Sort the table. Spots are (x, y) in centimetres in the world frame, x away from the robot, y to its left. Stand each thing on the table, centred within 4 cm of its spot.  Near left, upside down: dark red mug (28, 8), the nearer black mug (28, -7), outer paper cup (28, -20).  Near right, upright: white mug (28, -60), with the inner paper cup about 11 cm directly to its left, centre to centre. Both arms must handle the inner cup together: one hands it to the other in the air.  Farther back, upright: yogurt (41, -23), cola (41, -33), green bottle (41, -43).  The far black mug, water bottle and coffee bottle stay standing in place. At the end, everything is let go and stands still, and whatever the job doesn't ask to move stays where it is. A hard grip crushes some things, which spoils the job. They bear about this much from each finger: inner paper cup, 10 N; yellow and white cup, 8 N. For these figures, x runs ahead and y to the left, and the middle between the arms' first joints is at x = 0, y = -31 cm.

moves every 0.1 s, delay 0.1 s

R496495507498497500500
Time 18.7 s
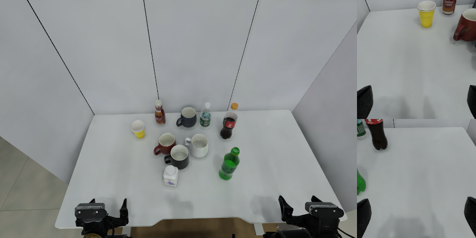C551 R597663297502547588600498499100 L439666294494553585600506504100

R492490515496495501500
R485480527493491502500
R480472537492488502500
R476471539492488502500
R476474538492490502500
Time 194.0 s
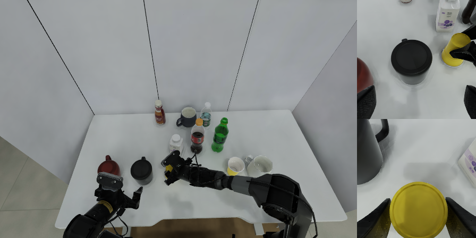C551 R488697337453575546569499572054 L453665307519567571597500475093

R500503498
R501504498
R501504498
R500504498499499499522
R500503498499500499522
R500502498499500499512
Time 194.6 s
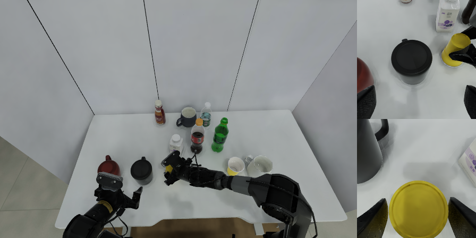C551 R488698337453576545569499572069 L453665307519568571597500475093

hold
R500498499
R500498500
R500498500
R501498500
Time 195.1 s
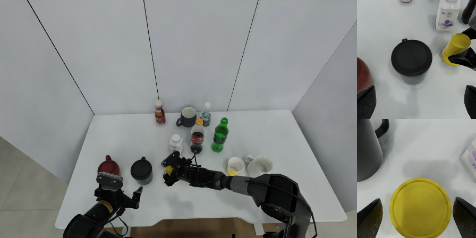C551 R488699337453576545569500572075 L453665307519568571597499475093

R504492496
R508486493
R514476487
R517467484
R518463483
R519464482
R518468484
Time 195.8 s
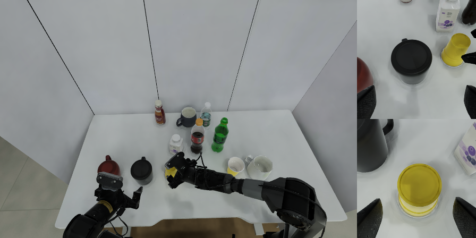C551 R493690332453576545569500573075 L453665307519568571597499475093

R516473486
R510482491
R506489495
R504493498
R503494499
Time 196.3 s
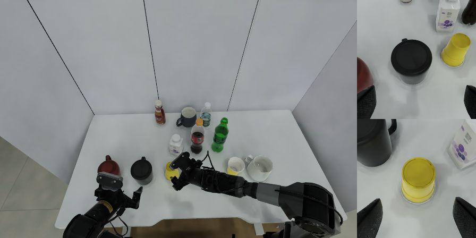C551 R497684328454576545569499572075 L453665307519568571597499475093

R502494499
R502493499
R502493499
R502493499
R502493499
R502493499
R501495499
R501497499
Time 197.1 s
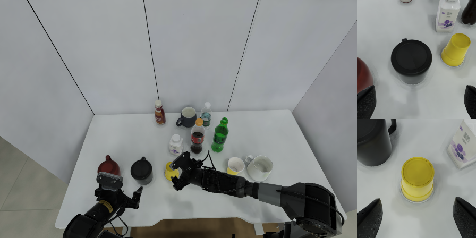C551 R498683328454576545569499572075 L453665307519568571597499475093

hold
hold
hold
hold
hold
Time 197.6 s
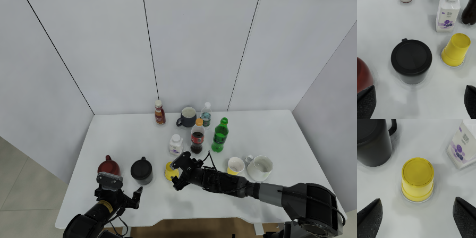C551 R498682327453576545569500572075 L453665307519568571597499475093

hold
hold
hold
hold
hold
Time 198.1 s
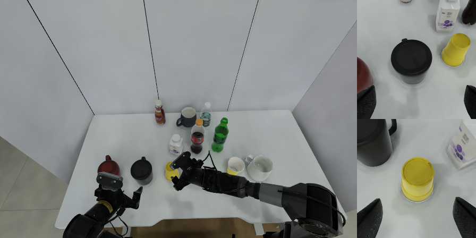C551 R498682327453576545569500572075 L453665307519568571597499475093

hold
hold
hold
hold
hold
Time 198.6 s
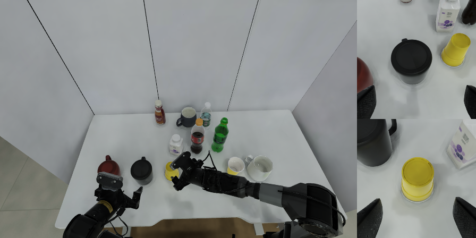C551 R498682327453576545569500572075 L453665307519568571597499475093

done
